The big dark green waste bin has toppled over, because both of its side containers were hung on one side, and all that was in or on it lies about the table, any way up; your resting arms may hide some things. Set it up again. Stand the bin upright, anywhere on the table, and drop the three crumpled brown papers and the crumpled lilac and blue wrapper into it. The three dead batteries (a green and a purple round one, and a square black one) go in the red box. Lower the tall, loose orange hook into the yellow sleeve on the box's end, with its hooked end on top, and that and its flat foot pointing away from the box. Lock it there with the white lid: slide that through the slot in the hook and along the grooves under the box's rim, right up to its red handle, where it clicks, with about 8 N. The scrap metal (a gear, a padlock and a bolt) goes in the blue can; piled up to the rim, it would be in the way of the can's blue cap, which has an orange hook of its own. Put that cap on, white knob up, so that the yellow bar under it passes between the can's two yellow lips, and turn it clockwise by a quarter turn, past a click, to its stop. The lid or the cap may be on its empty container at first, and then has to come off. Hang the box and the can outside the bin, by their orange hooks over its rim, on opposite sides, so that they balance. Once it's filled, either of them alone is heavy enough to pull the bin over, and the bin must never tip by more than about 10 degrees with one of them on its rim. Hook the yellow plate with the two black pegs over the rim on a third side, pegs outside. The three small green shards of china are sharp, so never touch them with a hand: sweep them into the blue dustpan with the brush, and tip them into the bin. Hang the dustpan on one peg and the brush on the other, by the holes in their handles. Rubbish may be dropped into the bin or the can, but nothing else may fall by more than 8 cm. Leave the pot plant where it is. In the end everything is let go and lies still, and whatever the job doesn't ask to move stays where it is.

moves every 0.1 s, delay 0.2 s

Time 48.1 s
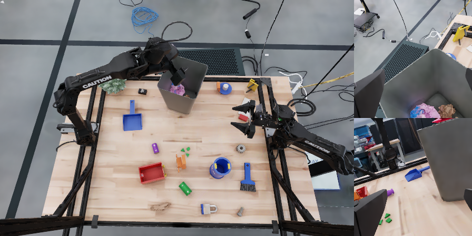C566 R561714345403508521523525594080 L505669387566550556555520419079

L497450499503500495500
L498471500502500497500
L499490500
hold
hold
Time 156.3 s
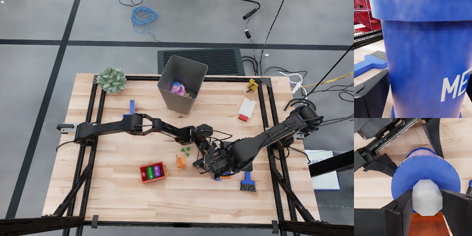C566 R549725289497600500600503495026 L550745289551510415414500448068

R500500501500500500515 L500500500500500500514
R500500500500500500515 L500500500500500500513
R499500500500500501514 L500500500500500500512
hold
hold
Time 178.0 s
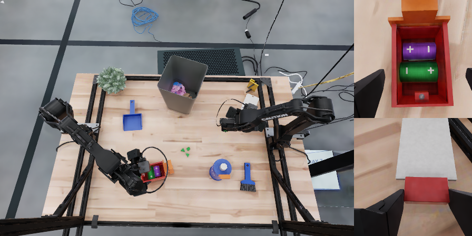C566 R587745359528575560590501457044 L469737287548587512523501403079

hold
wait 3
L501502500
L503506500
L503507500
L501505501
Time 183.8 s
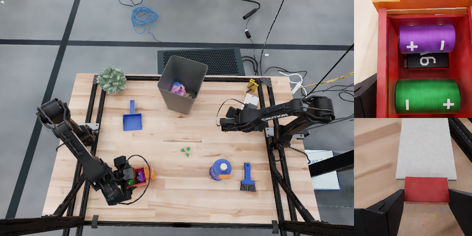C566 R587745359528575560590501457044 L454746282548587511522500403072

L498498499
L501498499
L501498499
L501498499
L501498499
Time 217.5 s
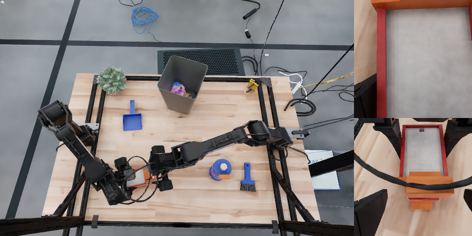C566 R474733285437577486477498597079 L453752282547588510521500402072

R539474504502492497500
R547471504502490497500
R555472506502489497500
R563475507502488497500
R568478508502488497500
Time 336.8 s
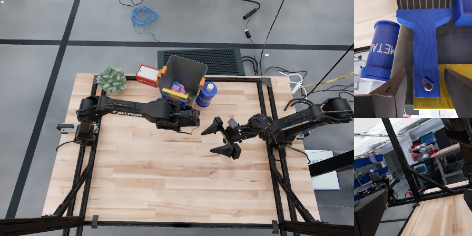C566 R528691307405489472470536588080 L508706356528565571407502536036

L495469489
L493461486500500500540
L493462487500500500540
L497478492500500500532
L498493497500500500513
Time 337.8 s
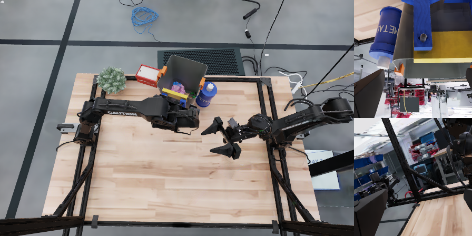C566 R528691307405489472470536588080 L505691351529565571407501536079

hold
hold
hold
hold
hold
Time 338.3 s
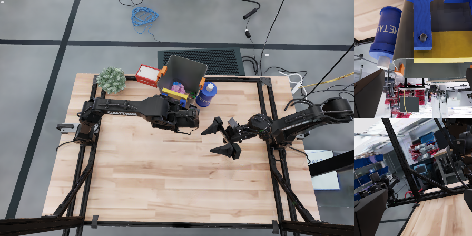C566 R528691307405489472470536588080 L505691351529565571407501536079

hold
hold
hold
hold
hold
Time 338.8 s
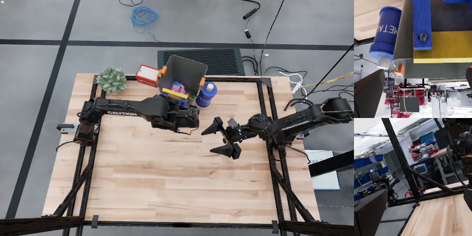C566 R528691307405489472470536588080 L505691351529565571407501536079

hold
hold
hold
hold
hold
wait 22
done
